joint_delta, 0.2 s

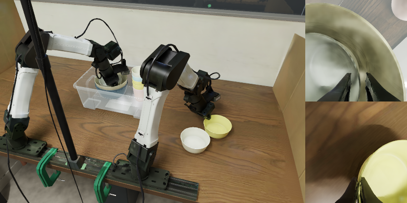R joints -22 107 59 -16 19 7, 360 -457 46, 27 -46 -85, -60 -77 23, 5. L joints -31 118 92 -41 -5 21, 424 22 95, 37 -11 -92, -73 -65 -22, 20. Camera -438 -412 728, 76 21 -62, 27 -96 1

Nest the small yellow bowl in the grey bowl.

R497496502496494495495 L496465519474498498501
